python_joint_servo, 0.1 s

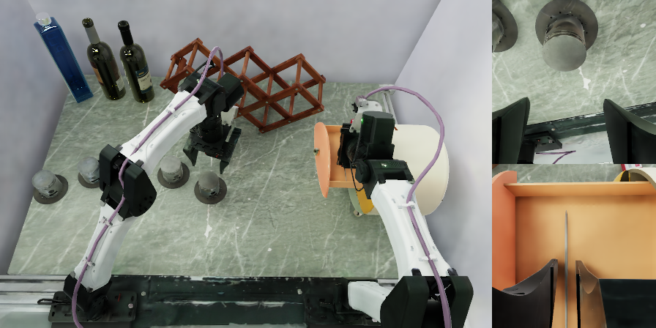R joints 1 69 57 -26 2 1, 347 -304 203, 79 -2 -62, -2 -100 0, 14. L joints -38 135 139 -91 0 -19, 336 42 145, 4 -3 -100, -30 -95 2, 72. Camera -150 -23 944, 52 -3 -85, 0 -100 4
right.servo_j([0.017, 1.207, 0.991, -0.455, 0.029, 0.014])
right.gripper.move(0.014)
left.servo_j([-0.659, 2.361, 2.429, -1.591, -0.003, -0.333])
left.gripper.move(0.072)

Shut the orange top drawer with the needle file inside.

right.servo_j([0.016, 1.211, 1.007, -0.468, 0.032, 0.016])
left.gripper.move(0.068)
